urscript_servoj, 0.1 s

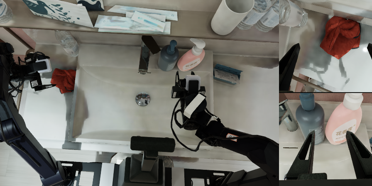R joints 51 91 -47 -36 -47 4, 373 -121 240, 93 7 -35, 7 -100 1, 46. L joints 26 106 -90 52 -41 99, 380 393 151, 33 -45 -83, -94 -28 -22, 101. Camera 143 25 979, 21 1 -98, 6 -100 0
servoj([0.8891, 1.5801, -0.8272, -0.6199, -0.8270, 0.0665]) # right
rq_move(140) # right
servoj([0.4592, 1.8543, -1.5699, 0.9058, -0.7096, 1.7342]) # left
rq_move(0) # left

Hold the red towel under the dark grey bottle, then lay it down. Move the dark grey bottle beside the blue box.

servoj([0.9163, 1.6257, -0.8503, -0.6571, -0.8542, 0.0692]) # right
rq_move(141) # right
servoj([0.4782, 1.8970, -1.6189, 0.9460, -0.6939, 1.8073]) # left
